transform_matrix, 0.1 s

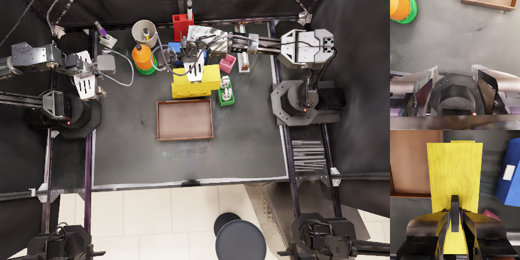R 77 -45 223, -1 -2 -100, 100 4 -1, 10. L 33 282 253, 3 -15 -99, -99 -15 0, 47. Camera -287 -21 1020, 19 -1 -98, -6 -100 0
right matrix: -0.036 0.999 -0.011 0.077 0.999 0.036 -0.024 -0.045 -0.023 -0.012 -1.000 0.223; gripper: 0.010
left matrix: 0.148 -0.989 0.025 0.033 -0.977 -0.151 -0.151 0.282 0.153 -0.002 -0.988 0.253; gripper: 0.047

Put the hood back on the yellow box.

right matrix: -0.034 0.999 -0.003 0.092 0.999 0.034 0.016 -0.024 0.016 -0.003 -1.000 0.226; gripper: 0.000
left matrix: 0.148 -0.989 0.025 0.033 -0.977 -0.150 -0.152 0.282 0.154 -0.002 -0.988 0.253; gripper: 0.046
